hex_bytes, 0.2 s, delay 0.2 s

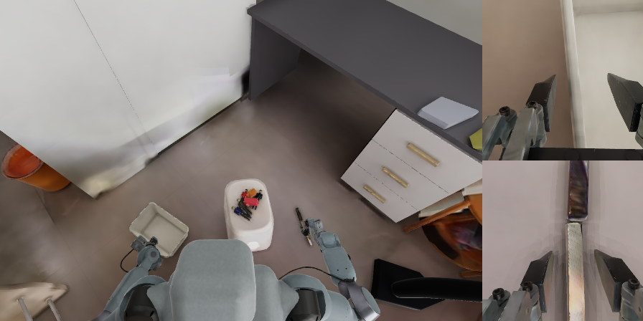R 384 1520 402, -16 86 48, 95 0 31, 39. L -490 1437 291, -32 86 40, 61 -13 78, 47. Camera 1542, 1 87 49, 100 -1 0

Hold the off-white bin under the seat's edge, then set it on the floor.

7EC807824800800800A048008008008008008008C1
